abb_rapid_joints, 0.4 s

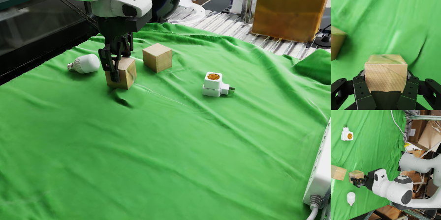R joints 11 26 1 -128 -1 154 43, 530 113 49, 0 0 -100, -97 -25 0, 56. Camera 69 -334 418, 65 44 -62, 54 -84 -3
MoveAbsJ [11.4,26.1,0.5,-128.3,-0.6,154.4,43.2], vmax, fine, tool0;
g_MoveTo 56.3;

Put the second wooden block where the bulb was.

MoveAbsJ [11.3,25.7,0.7,-128.2,-0.4,153.7,43.1], vmax, fine, tool0;
g_MoveTo 16.2;
